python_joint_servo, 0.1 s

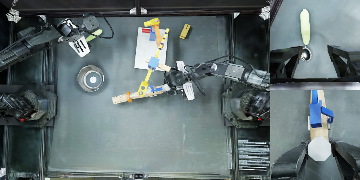R joints -29 -7 50 75 34 -102, 68 -109 100, -23 70 -68, 97 24 -7, 28. L joints 47 0 32 3 40 13, 275 226 79, 23 -16 -96, -84 -52 -12, 46. Camera 1 -7 855, 8 2 -100, 0 -100 -2
right.servo_j([-0.511, -0.121, 0.872, 1.312, 0.590, -1.784])
right.gripper.move(0.028)
left.servo_j([0.821, -0.007, 0.565, 0.060, 0.706, 0.228])
left.gripper.move(0.046)

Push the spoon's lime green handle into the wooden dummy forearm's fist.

right.gripper.move(0.000)
left.servo_j([0.894, 0.035, 0.532, -0.031, 0.713, 0.319])
left.gripper.move(0.047)
